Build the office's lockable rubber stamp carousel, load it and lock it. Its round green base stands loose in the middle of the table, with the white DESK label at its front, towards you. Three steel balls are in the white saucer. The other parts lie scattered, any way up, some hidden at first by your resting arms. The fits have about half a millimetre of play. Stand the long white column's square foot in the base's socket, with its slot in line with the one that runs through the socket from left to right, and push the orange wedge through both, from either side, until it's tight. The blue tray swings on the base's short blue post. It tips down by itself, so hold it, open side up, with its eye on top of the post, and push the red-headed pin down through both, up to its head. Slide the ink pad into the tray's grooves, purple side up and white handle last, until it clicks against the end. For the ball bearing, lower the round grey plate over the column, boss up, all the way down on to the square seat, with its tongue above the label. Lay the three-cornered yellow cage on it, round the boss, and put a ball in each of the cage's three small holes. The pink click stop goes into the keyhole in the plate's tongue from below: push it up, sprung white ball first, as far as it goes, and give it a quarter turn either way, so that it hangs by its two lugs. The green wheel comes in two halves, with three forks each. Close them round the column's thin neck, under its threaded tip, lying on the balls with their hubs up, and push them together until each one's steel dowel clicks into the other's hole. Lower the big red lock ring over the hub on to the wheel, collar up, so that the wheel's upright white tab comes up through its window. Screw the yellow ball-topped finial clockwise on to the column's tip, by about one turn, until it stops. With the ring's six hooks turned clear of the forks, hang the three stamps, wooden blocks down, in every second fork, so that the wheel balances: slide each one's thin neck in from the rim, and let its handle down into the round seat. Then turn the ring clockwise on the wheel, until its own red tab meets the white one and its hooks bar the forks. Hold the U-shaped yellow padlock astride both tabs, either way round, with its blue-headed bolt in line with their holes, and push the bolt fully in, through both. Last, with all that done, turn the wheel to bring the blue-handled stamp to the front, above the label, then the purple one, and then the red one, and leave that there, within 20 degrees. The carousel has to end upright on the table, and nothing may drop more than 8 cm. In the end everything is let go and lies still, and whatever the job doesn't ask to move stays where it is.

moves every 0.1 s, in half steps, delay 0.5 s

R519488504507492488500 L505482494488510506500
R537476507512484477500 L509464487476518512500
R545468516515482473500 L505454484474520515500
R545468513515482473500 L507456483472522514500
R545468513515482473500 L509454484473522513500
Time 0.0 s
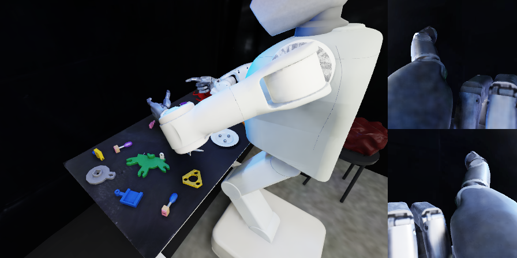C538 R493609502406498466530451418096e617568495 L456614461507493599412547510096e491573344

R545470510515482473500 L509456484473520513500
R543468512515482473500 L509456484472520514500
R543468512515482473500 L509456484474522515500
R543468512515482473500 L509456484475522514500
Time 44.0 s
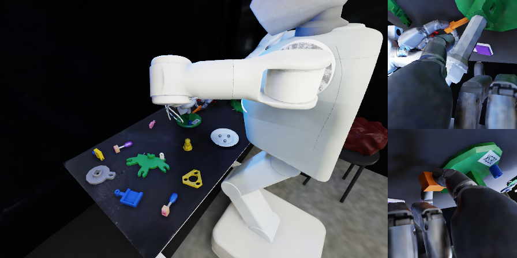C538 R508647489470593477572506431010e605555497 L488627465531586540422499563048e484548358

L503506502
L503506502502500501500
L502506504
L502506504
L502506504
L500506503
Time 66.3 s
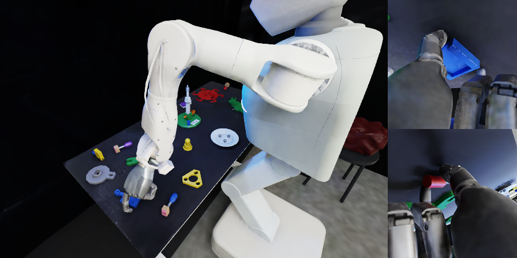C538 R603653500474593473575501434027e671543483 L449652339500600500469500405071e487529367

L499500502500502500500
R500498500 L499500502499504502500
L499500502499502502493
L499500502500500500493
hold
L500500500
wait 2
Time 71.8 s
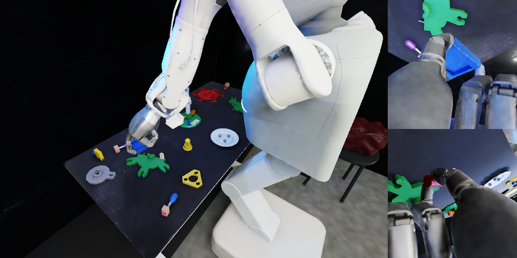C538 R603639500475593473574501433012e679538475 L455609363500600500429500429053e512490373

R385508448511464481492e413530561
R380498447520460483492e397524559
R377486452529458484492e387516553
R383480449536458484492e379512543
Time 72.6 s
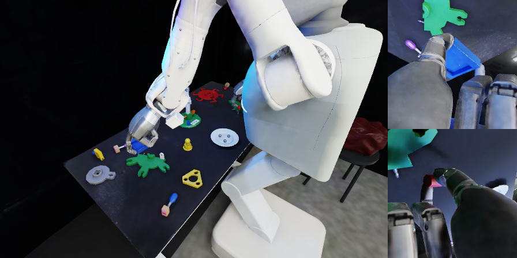C538 R566643485505598480593488466012e653547494 L455609363500600500429500429053e512490373

R421450462541474505492e408484494
R438454467535478506492e425486490
R456464472525484506492e447488491
R473478485514492505492e470492493
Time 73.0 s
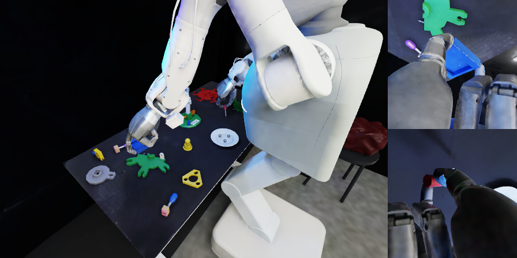C538 R543636476514598515599488490012e628547500 L455609363500600500429500429053e512490373

R489492495504496501492e490496497
hold
hold
hold
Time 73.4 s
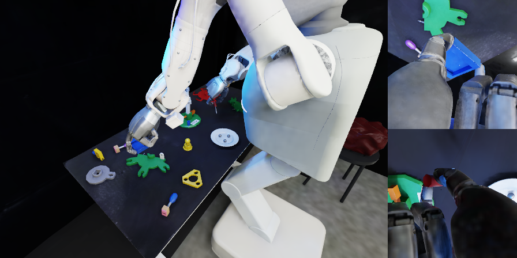C538 R528627469506590543600492505012e610545499 L455609363500600500429500429053e512490373

hold
R491502498504498501492e490500497
R470510498516492505492e463500490
R440516493531482512492e431502476
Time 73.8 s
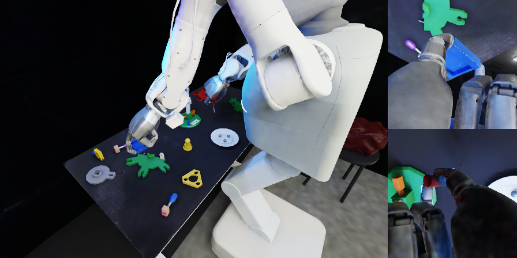C538 R526625468503588546599492507012e606544498 L455609363500600500429500429053e512490373

R415514480541474518492e408502463
R400506464545468523492e396502449
R398496450544464528492e401500440
R407488441540466527492e412500438
R425484440531470522492e431500445
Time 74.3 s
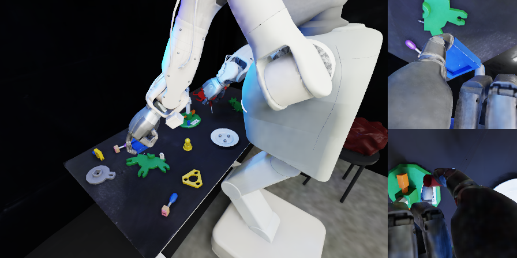C538 R521626468499584555599495511012e601544496 L455609363500600500429500429053e512490373

R454488459518480516492e460500463
R483496483507492508492e485500487
R498500496
hold
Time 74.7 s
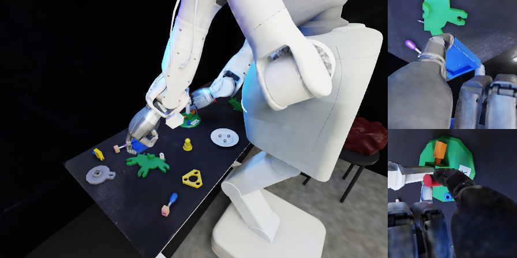C538 R500627461470559575594505534012e582544487 L455609363500600500429500429053e512490373

hold
hold
L499502504500502500490e497502500
L497508518498512499490e495506504
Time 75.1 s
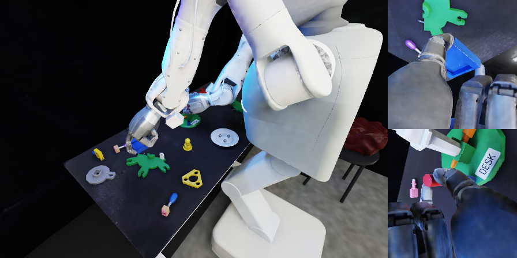C538 R492625454456547577589509545012e573544480 L455609363500600500429500429053e512490373

L497518535497524498490e490514507
L497528552495534496490e483520510
L498536568495542494490e479526512
L503542581495550494490e477532515
L509548593495556494490e475536517
L516552601496558495490e475540517
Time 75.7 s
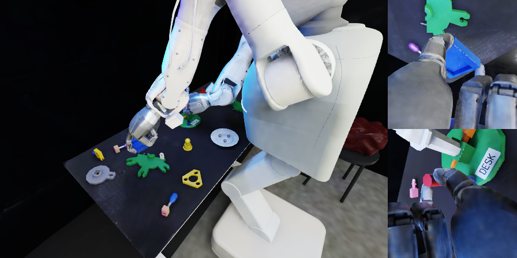C538 R492625454456547577589509545012e573544480 L455611365500600499425500434053e512491374

L523554604499560494490e474544515
L531552607501562496490e475546514
L538550607502560497490e477546515
L543546604507558498490e478546513
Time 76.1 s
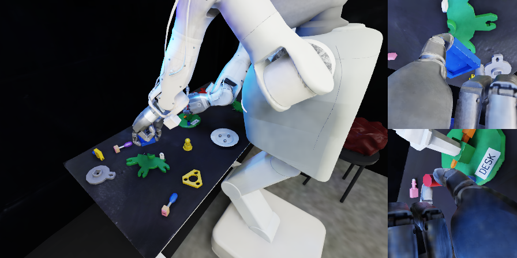C538 R492625454456547577589509545012e573544480 L455619381503600495407501464053e507497376

L545542598508554499490e480546510
L547536589507550500490e483544510
L543530576507544500490e487540508
L539524566507536500490e488534506
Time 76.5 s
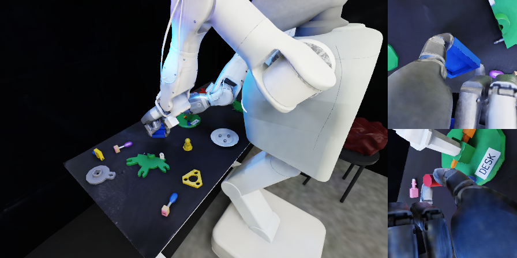C538 R492625454456547577589509545012e573544480 L460630404504600492401504510053e502506379

L533518554506528502490e492528504
L523512537506520502490e493520502
L513506519503512500490e497512500
L506502509e500504500
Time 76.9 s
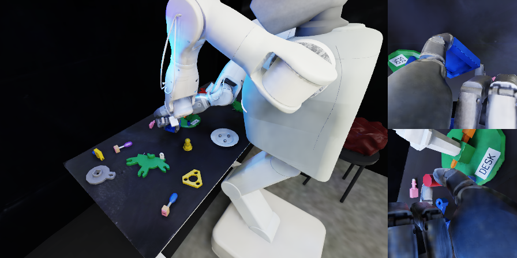C538 R492625454456547577589509545012e573544480 L470638425502600496412503548053e498515382

hold
hold
hold
hold
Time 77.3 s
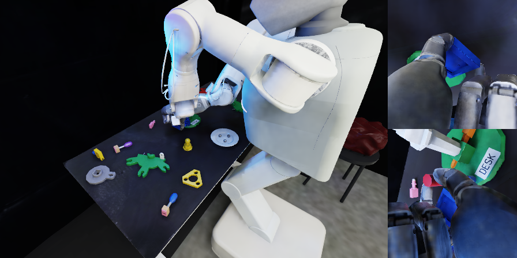C538 R492625454456547577589509545012e573544480 L476642435500600500423500564053e496520383

R500502500 L501502498
R500506500 L501502498503500500490
R500508500498502499492 L501502498
R501506498 L501504498
R501506498 L501504498
R502508501499500502492 L501504498503498500490e489508487
R502508501 L501504498e488508486
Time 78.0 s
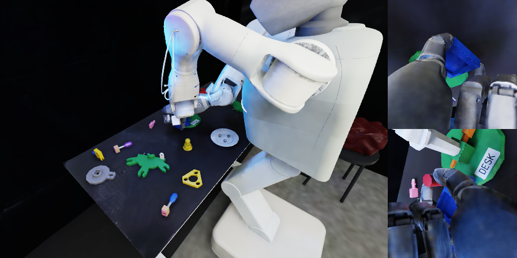C538 R492626454456547577589509545012e573545480 L476642435501600501424500565053e496521383

R502506501 L500504497
hold
hold
hold
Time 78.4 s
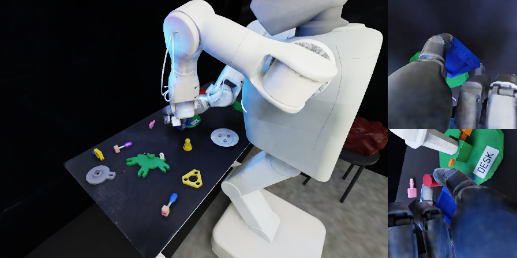C538 R492627454457547577589509545012e573546479 L476642435501600502424500565053e496522382

hold
R500502500
R500506500
R498508499
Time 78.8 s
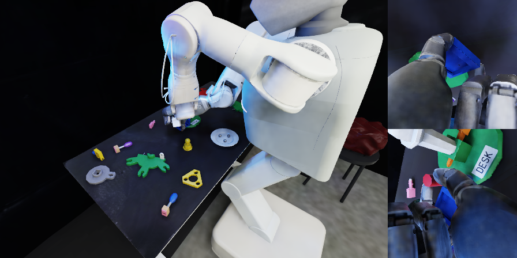C538 R493628454456547577589510545012e573546479 L476643435501600502423499564053e495523381

R500508497499500502492
R501508498
R500506500
R500504500500500497492
R500506500
R500508500
R503508500
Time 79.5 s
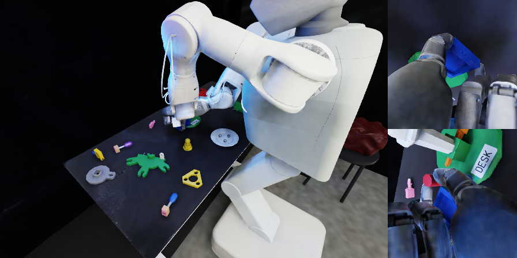C538 R493630454456547576589510544011e573548479 L476643435501600502423499564053e495523381

R501508498
R500504500
R500504500
R500506500
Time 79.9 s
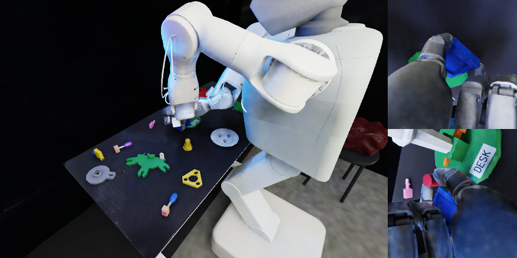C538 R493631454457548576589510544011e573548479 L476643435501600502423499564053e495523381

R500508500
R500508500
R501508498
R501506498
